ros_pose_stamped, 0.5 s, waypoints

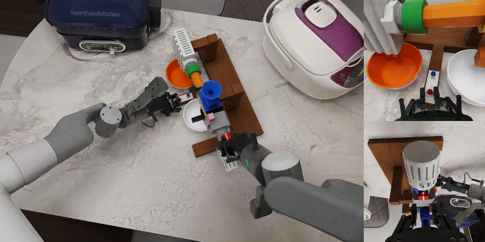R 373 -61 254, 45 24 -86, -48 88 -1, 26. L 537 110 48, 60 -63 -50, -72 -69 0, 15. Camera 178 29 949, 30 5 -95, 16 -99 0
right_pose: {position: {x: 0.3726, y: -0.0610, z: 0.2540}, orientation: {x: -0.238, y: 0.934, z: 0.062, w: 0.259}}
right_gripper: {position: 0.0256}
left_pose: {position: {x: 0.5374, y: 0.1104, z: 0.0481}, orientation: {x: 0.795, y: -0.341, z: 0.461, w: 0.196}}
left_gripper: {position: 0.0151}

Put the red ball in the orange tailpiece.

right_pose: {position: {x: 0.3727, y: -0.0609, z: 0.2542}, orientation: {x: -0.238, y: 0.934, z: 0.063, w: 0.260}}
right_gripper: {position: 0.0253}
left_pose: {position: {x: 0.5394, y: 0.1071, z: 0.0458}, orientation: {x: 0.795, y: -0.341, z: 0.461, w: 0.196}}
left_gripper: {position: 0.0000}
